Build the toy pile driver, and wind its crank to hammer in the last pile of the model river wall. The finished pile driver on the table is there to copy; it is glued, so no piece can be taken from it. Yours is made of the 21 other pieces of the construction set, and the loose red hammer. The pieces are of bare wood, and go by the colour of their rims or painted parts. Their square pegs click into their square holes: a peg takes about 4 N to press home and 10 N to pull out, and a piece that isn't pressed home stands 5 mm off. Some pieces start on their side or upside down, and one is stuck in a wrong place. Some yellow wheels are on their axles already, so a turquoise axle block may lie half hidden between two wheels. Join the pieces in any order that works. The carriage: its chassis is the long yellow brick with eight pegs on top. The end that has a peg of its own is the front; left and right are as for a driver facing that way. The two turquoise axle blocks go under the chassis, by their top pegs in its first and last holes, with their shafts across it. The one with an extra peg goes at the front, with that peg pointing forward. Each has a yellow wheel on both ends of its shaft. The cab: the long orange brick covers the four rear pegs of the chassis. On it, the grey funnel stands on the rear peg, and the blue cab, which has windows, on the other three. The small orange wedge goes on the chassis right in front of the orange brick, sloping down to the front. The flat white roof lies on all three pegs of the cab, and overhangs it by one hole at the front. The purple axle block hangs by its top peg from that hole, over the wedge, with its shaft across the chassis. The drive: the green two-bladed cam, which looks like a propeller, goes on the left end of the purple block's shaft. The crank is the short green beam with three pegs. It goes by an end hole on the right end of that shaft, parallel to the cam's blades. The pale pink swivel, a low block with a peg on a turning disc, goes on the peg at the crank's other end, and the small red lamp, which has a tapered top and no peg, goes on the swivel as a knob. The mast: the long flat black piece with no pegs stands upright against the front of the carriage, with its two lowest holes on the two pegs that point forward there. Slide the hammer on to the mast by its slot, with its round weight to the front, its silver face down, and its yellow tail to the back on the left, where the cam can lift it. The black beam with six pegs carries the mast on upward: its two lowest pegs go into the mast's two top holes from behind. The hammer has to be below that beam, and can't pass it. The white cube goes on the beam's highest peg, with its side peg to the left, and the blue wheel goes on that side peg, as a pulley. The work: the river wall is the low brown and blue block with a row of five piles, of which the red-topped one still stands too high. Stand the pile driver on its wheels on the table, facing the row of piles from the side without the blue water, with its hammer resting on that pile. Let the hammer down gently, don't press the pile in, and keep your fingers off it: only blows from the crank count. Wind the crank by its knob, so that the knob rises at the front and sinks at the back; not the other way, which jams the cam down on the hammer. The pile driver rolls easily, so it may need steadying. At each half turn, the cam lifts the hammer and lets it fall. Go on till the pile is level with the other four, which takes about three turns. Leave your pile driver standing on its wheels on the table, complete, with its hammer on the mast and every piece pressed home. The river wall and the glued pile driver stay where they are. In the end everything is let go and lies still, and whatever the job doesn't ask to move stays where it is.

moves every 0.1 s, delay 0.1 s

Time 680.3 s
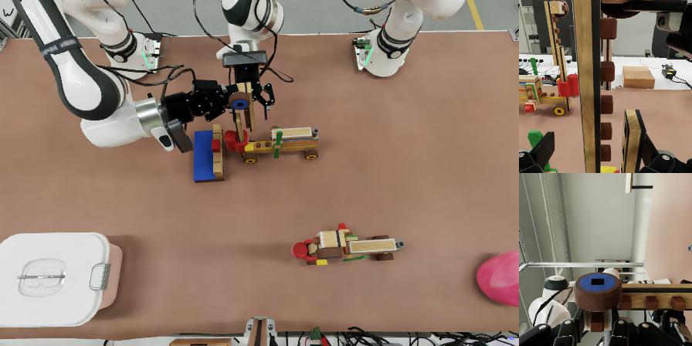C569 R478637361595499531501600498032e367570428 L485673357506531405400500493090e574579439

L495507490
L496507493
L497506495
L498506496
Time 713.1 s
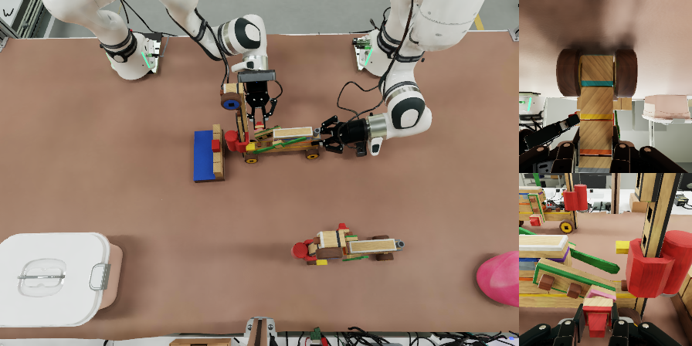C569 R490708375505547412400498493032e404589425 L535709364404526495505500400032e599580413

R496476501503501501490
R498479501503501502490
R500482501504501502490
R500482501503501502490
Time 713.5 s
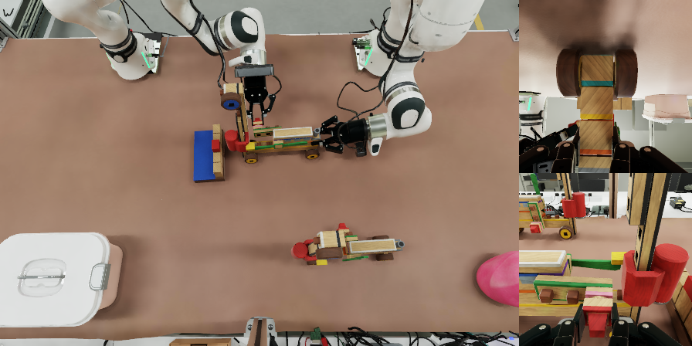C569 R489703375505547412400499493032e401585427 L535709364403526496505500400032e599580413

R501480500503501502490
R501482500
R502481500
R503480501
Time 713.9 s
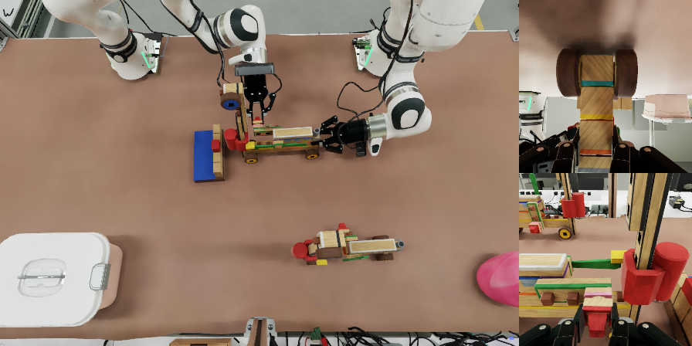C569 R489701375505548413400498494032e400584428 L535709364403526496505501400032e599580413

R503479501
R503481501
R503483501
R503486501
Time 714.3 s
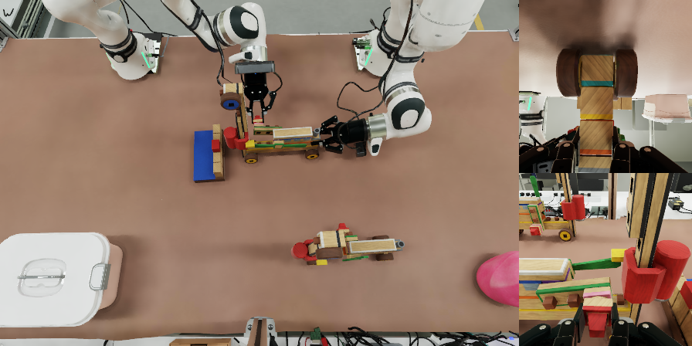C569 R489699375504548412400498494032e400583428 L535709364403526496505500400032e599581413

R503487500
R502489500
R502492500 L501502499
R501497500 L501502499
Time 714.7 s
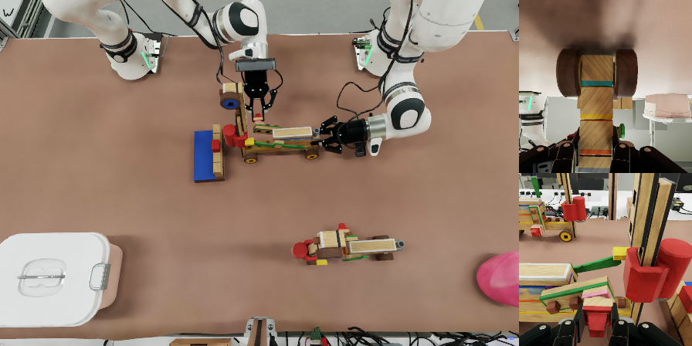C569 R489696375504549413400497494032e398581429 L534709364403525496504500400032e599581413

L502502499
R500503500 L502502499
R500503500 L502502499
R500503500 L502502499
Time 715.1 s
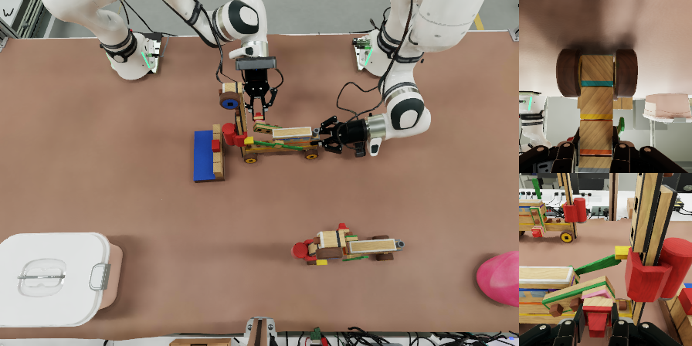C569 R490695375504550413400497494032e398581429 L534709364403525496504500400032e599581413

R500503500 L502502499
R500503500 L502502499
R500503500 L502502499
R500503500 L502502499
R500503500 L502502499
R499503500 L501502499
R498503500
R497503500 L499502499
R495503500 L497502499
R494503499 L496502499
R493502499 L494502499
R492502499 L493502499
R491501499 L492502499
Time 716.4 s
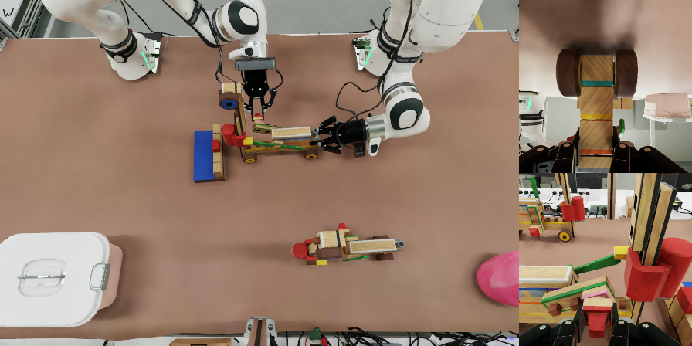C569 R489695375503550414400497495032e398581429 L534709364403525496505500400032e598581413

R490501500 L491502499
R490500500 L491502499
R491498500 L491502499
R491496500 L491502499
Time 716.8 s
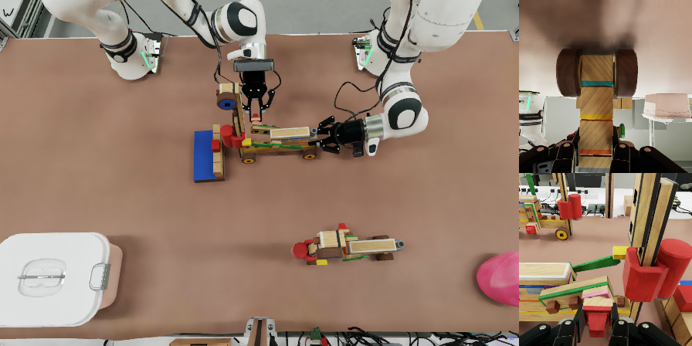C569 R487697375502551414400496495032e397581429 L532709363403525495505500400032e598581413

R491495500 L490502499
R490495500 L489502499
R490494500499499498490 L489502499
R491494500499499497490 L489502499
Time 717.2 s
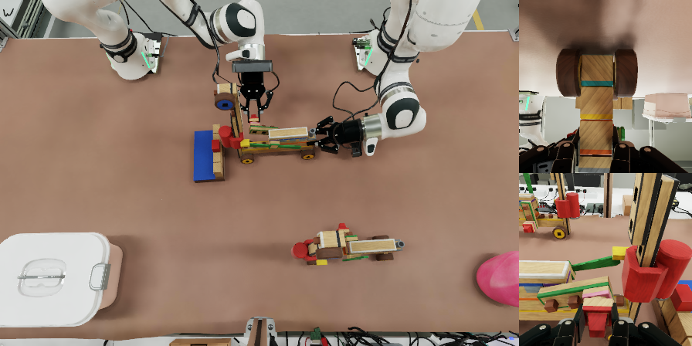C569 R485697375502551414400495495031e397580429 L531709363403525495505500400032e598581413

R491493500499499497490 L489502499
R491493501499499497490 L489502499
R491493501499498497490 L489502499
R490493501499498497490 L489502499
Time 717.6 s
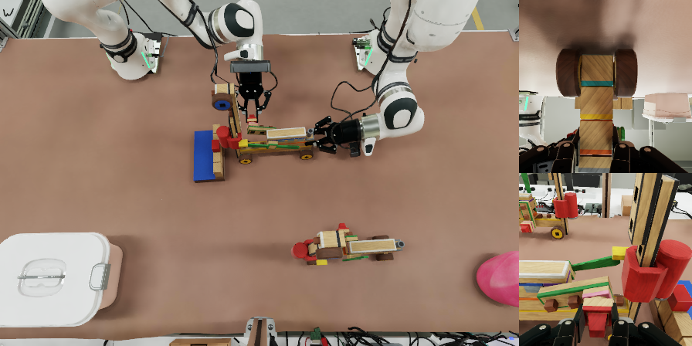C569 R484697375501550414400494495031e396580429 L529709363403525495505500400032e598581413

R491493501499498497490 L489502499
R492493501499499497490 L490502499
R494493501499499496490 L492502499
R495493501499499496490 L493502500
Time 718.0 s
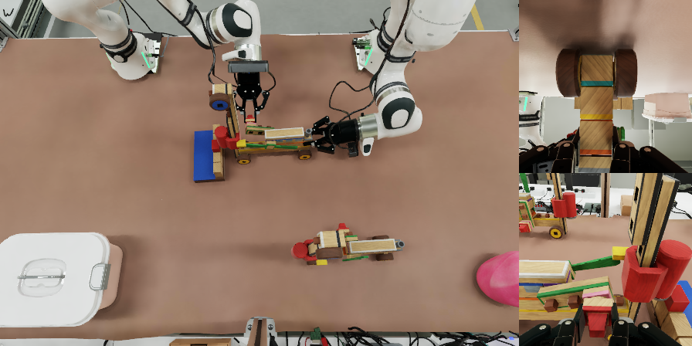C569 R482697375501551414400494495031e395579430 L528709363403525495506500400032e597581413

R496493501499499497490 L494502500
R496493501499498497490 L495502500
R497493501499498497490 L495502500
R498494501498498498490 L497502500
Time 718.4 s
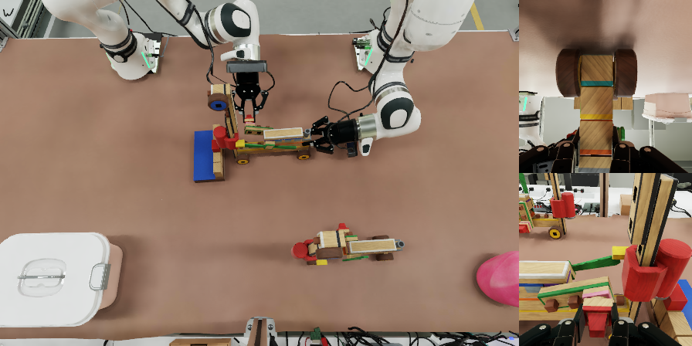C569 R481697375502551414400496495031e395578431 L527709363403525495505500400032e597581413

R500494500 L499502500
R501496500 L501502500
R502497500 L503502500
R502499499 L503502500
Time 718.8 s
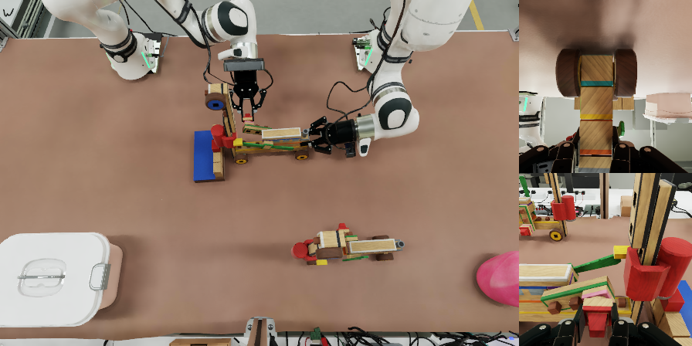C569 R481696375504550414400497494031e393577432 L525709363403526495505499400032e596581413

R502500499 L503502500
R502500499 L503502500
R502500499 L503502500
R502500499 L503502500
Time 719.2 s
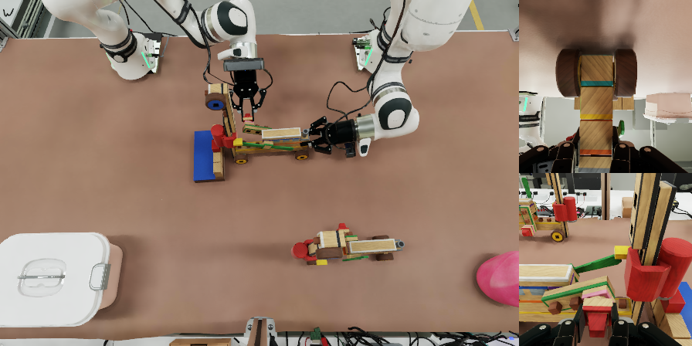C569 R481695375504549413400497493031e393577432 L526709363403526495505500400032e596581413

R502500499 L503502500
R502500500 L503502500
L503502500
L503502500
L503502500
L503502500
L503502500
R501501500 L503502500
R501501500 L503502500
R501501500 L503502500
R500501500 L502502500
R499501500 L501502500
R497502500 L499502500
R495502500 L497502500
R493502499 L494502500
R491502500 L493502500
R489502500 L491502500
R488501500 L490502500
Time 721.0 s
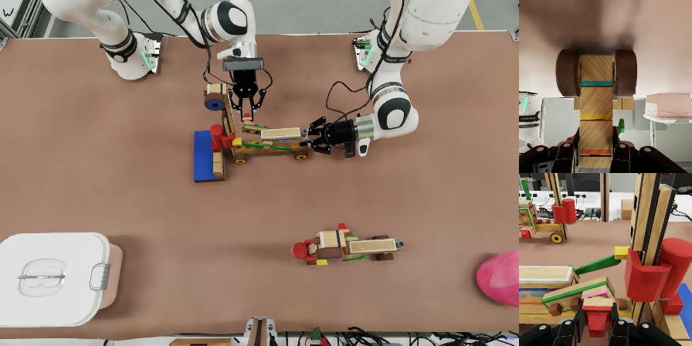C569 R480695375504549413400497494031e393577432 L525709363403526495505499400032e595581414

R488501500 L490502500
R487501500 L488502499
R487501500 L489502499
R488501500 L490502500
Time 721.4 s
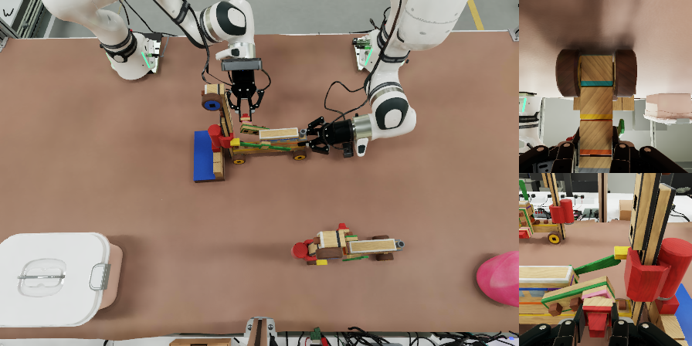C569 R478695375503548412400497495031e393576432 L523709363404526495505499400032e595581414

R490501500 L492502500
R492501500 L494502500
R494501500 L495502500
R494501500 L496502500
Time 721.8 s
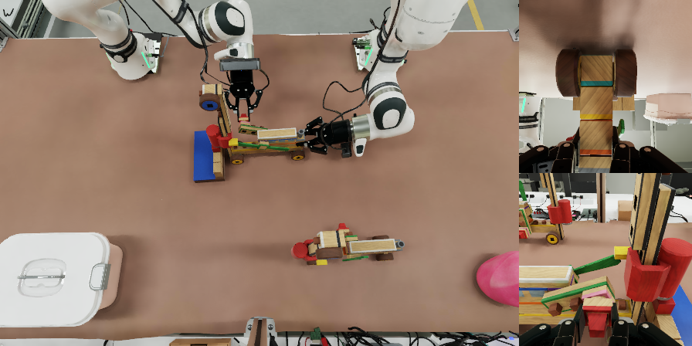C569 R477695375503548412400497495031e392576433 L522709363404526495505499400032e594581414

R494501500 L496502500
R494501500 L496502500
R495500500 L497502500
R496500501 L498502500
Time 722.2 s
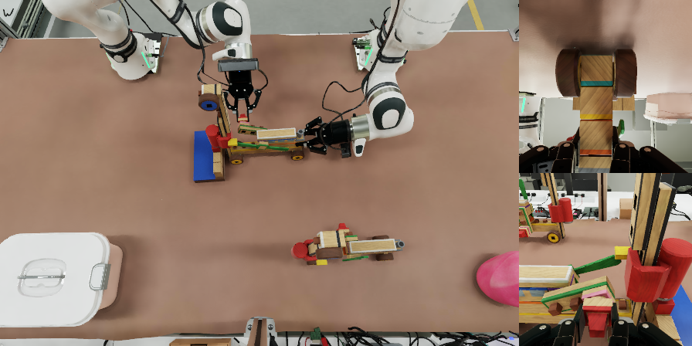C569 R476695374505549413400497493031e391575434 L521709363404526495505499400032e594581414

R498500501
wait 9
R499501501
R499502500
R498504500
R498505500
R497507500
R497509500 L501502500
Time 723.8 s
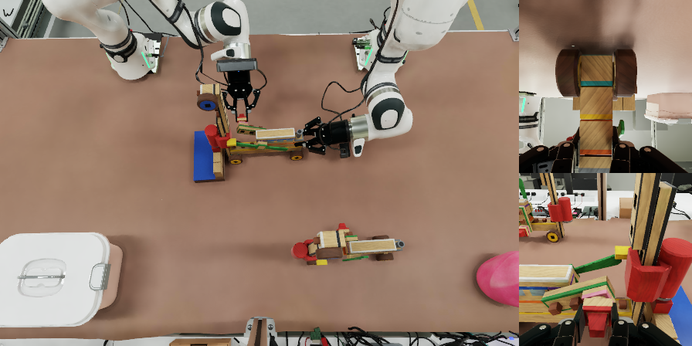C569 R476696375505550413400498493031e391575434 L520709363403526495505499400032e594582414

R497511499 L501502500
R498512499 L502502500
R499513499 L503502500
R499513498 L504502500
